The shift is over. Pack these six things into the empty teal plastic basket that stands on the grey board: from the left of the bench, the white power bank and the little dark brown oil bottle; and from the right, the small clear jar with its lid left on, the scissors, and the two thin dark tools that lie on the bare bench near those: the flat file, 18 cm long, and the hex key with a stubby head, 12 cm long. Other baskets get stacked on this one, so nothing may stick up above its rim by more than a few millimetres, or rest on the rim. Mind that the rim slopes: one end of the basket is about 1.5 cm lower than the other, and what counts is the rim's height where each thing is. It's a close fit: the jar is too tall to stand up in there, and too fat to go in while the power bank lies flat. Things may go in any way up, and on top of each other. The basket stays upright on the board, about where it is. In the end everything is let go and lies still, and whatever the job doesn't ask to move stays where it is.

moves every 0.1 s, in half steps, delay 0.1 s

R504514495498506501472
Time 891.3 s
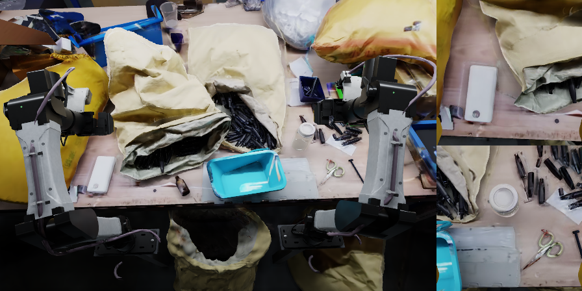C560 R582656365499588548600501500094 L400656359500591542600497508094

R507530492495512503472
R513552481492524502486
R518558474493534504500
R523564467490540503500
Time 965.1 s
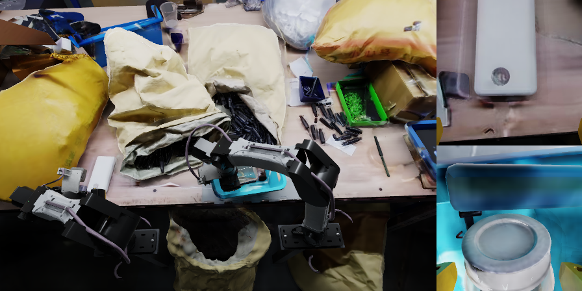C560 R503717342509598519479483596068 L379710330506582557600496495092

R498492501
R498492501
R498492501
R498492501
R497492499
R498492501
R498492501
R497492499
R498494501
R498494501
R498494501
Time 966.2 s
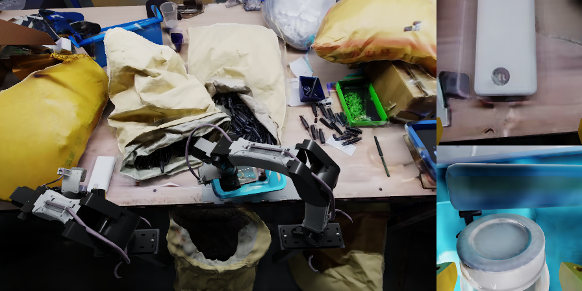C560 R503717342508598519479483596068 L379710330506582557600496495092

hold
hold
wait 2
R498490501 L501520511
R498482501 L504542519
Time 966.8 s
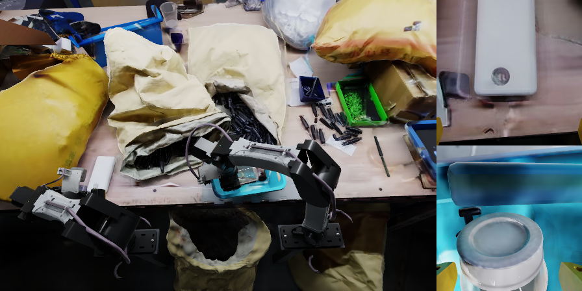C560 R503717342508598519479483596068 L378710330504582557600498495092

R502468503498500505500 L510556522
R504458507499502510500 L517562522496498489500
R518442511495504519500 L514548517496496489500
R530434513492504527500 L512536514496496489500
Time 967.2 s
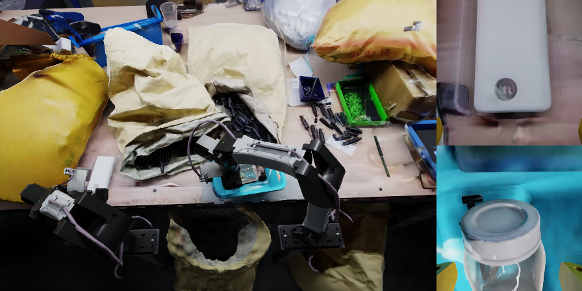C560 R506711343506598518482483597068 L379718334504581558600500494092

R525446509490500524500 L509522509496496493500
R531450503488498523500 L509518509496498493500
R537456497483496523500 L508518507496498493500
R539450501482498526500 L507518508497498495500
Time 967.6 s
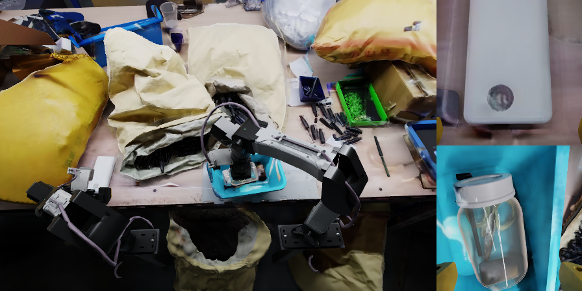C560 R512700346492599515489484598068 L379721336504581558600498496092

R539442501484498529500 L508520507497498495500
R535440501484496532500 L509518509497500495500
R528436505485496534500 L509518509496500493500
R525430509488494536500 L508520509497500495500
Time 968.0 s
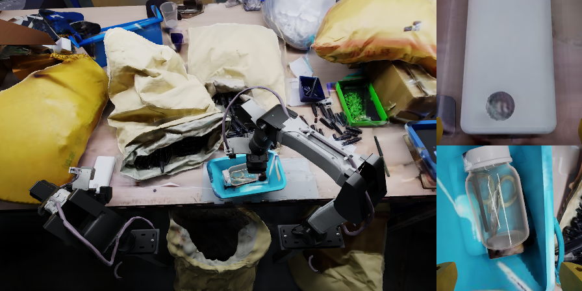C560 R522690347480598508497491600068 L379723337504581558600498496093

R520434507490494535500 L507520508497498495500
R516440505491492533500 L508518507495498496500
R506454503492490527500 L507516505495500496500
R502462503495490524500 L507514508497500495500
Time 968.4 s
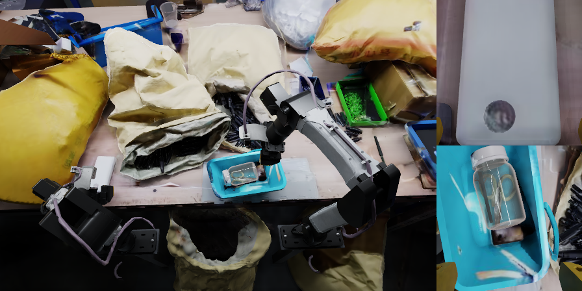C560 R529679349466594503500497600068 L379725339504581558600498496093

R500468504496492521500 L507516508497500495500
R500472504496494518500 L507516508497500495500
R498476505497494515500 L507514508495500496500
R497480504496494514500 L506514506495500496500
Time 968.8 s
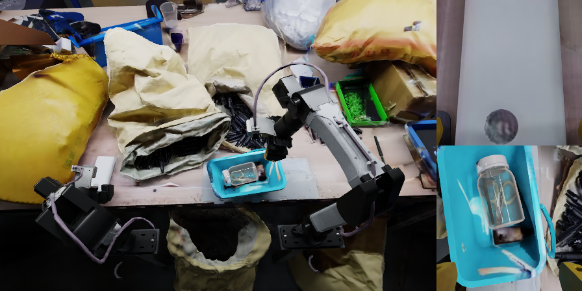C560 R531675349459591502500498600068 L379726340504581558600498496093

R496484505498494513500 L505510504
R491492505499494510500 L504512507
R490498503497494506500 L503514510
R490498503498496505500 L502516512
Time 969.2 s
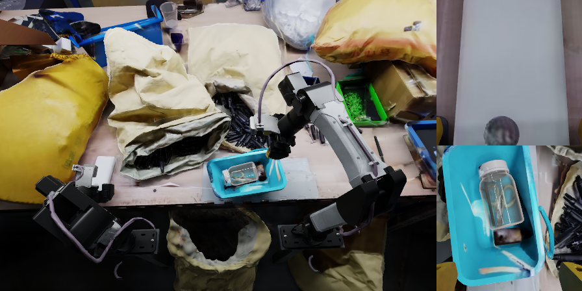C560 R531674349457590501500498600068 L378727341504581558600498496093

R491500505497496504500 L505516509497498495500
R493500504497496504500 L506512506497498495500
R493502504 L507508501
R496504505 L507508501
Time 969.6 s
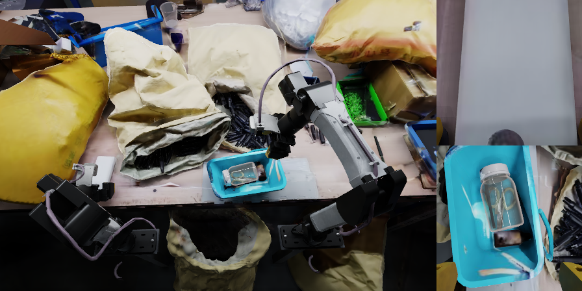C560 R531673349455589501498498600068 L378728342504581558600498497093

R497506502 L507508501
R499504503 L507508501
L504506500
L503504498
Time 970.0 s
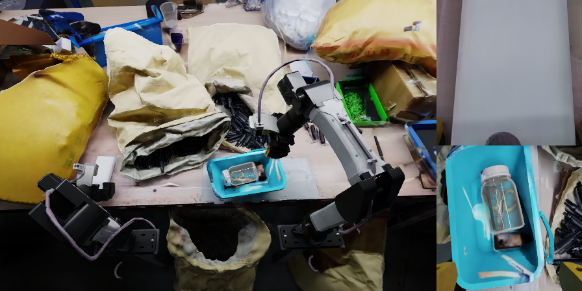C560 R530673350455589500498499600068 L378728343504582558600497497093

L503504498
L503504498
L503502498
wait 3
L502502499499500498460
L502502499499500498460
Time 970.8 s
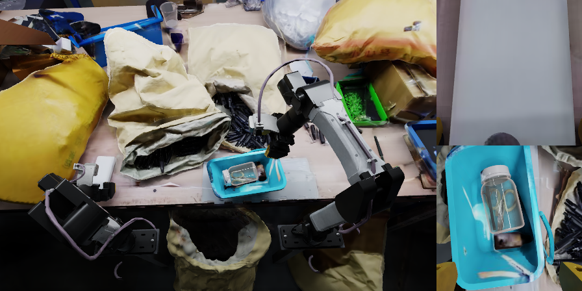C560 R530673350455589500498499600068 L379728343505582557600496497073

L502502499500500500460
L500500500500500500460
L500502500500500500460
hold
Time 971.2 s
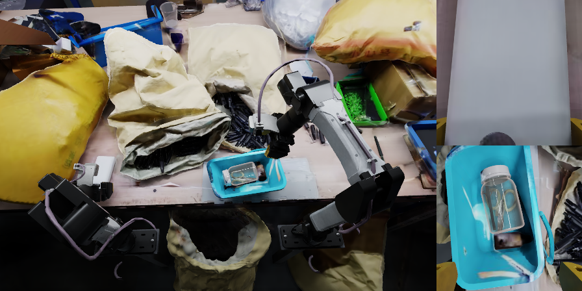C560 R530673350455589500498499600068 L379728343505582557600496497073

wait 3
R500500500500500500484 L500478500501502502490
R500500500500500500484 L500452500502504503490
R500500500500500500492 L495422503510512513490
L478396514520518528490
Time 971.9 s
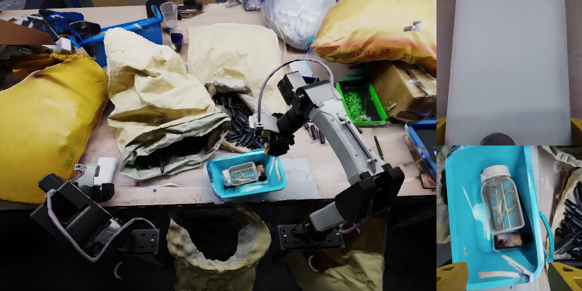C560 R530673350455589500498499600053 L383728339510584553599490496073

L463390528528522534490
L454370540539526540490
L458360540541530541490
L469362538542532538490
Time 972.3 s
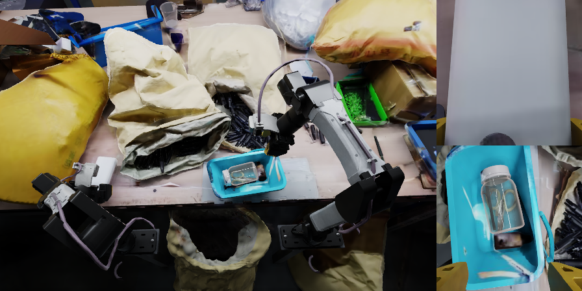C560 R530673350455589500498499600053 L381718338507584554599500488073

L472354541545534539490
L479350540546536541490
L482358538545534539490
L494356538547536543490
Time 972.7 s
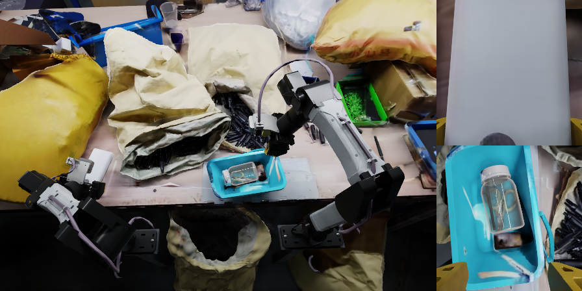C560 R530673350455589500498499600053 L380705340505579562596512477073

L505352538547538543490
L506370536544532537490
L519368538547534538490
L536370535548538540490
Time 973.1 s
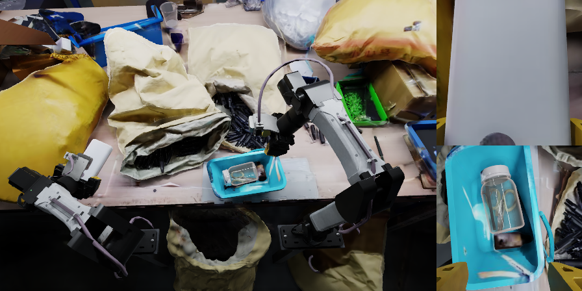C560 R530673350455589500498499600053 L382694342504572569590527467073

L531382531542532534490
L545382535543534536490
L562386536543536536490
L554394531541532532490
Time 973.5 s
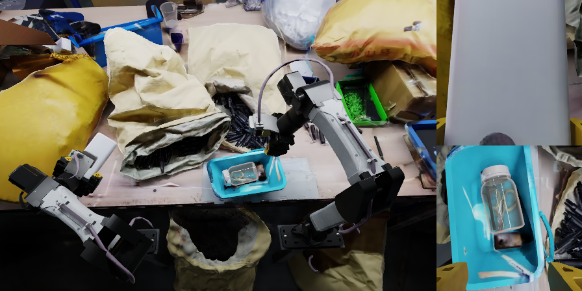C560 R530673350455589500498499600053 L389685344504566575580542458073

L562402529542530529490
L573414528539530529490
L575424524534528524490
L580436520531526519490
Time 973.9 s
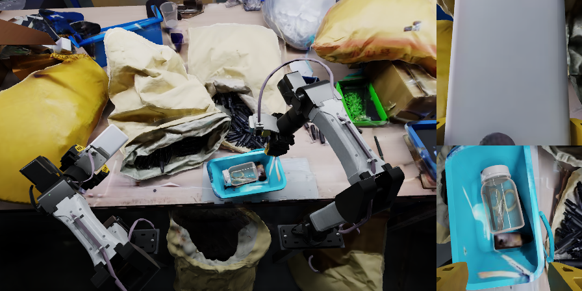C560 R530673350455589500498499600053 L401676348508555583565560454073

L577442519530522520490
L565450514526516518490
L564450512526514518490
L565444514530512520490
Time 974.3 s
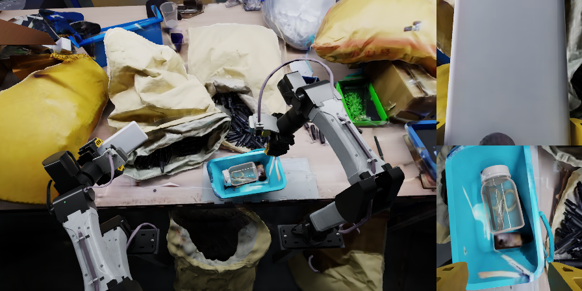C560 R530673350455589500498499600053 L414673351516548586551571451073

L573446512531514522490
L568446510532512521490
L560444510532508521490
L559444511535506522490
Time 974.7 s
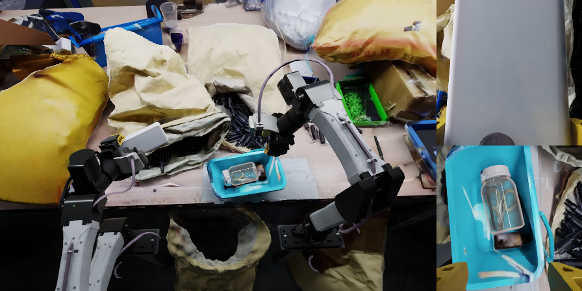C560 R530673350455589500498499600053 L431672352526544586533580450073

L530444508530498513490
L527446508530498513490
L539446508533502514490
L545446507533506514490
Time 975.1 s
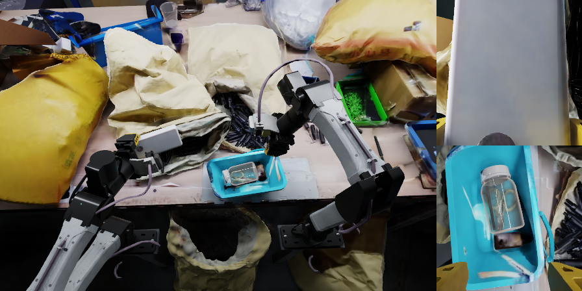C560 R530673350455589500498499600053 L442672352529539587520587455073

L550450504533508514490
L553450505534506515490
L550448504533506514490
L551452501533508514490
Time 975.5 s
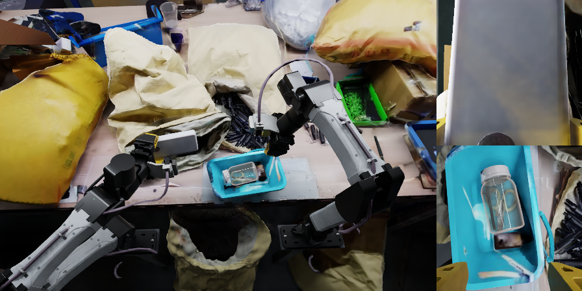C560 R530673350455589500498499600053 L456673351537535586504592461073

L554454502535508513490
L555452499534510511490
L557454500531510510490
L561456502530508508490
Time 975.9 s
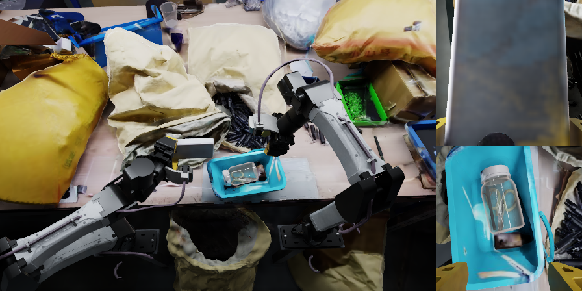C560 R530673350455589500498499600053 L470675349543531585488595472073

L568458503530510508490
L544456505525504504490
L542460506522502502490
L553458509521502497490
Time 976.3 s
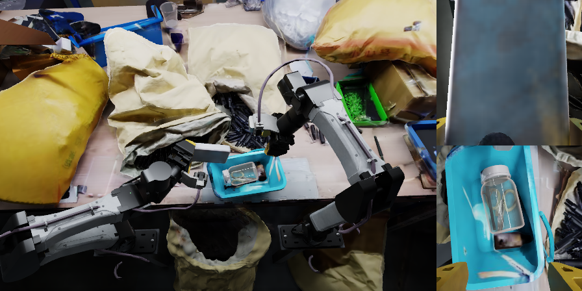C560 R530673350455589500498499600053 L479679348547529583477595479073

L571462508521504497490
L555456508518502495490
L556446510518500492490
L562432516522500486490
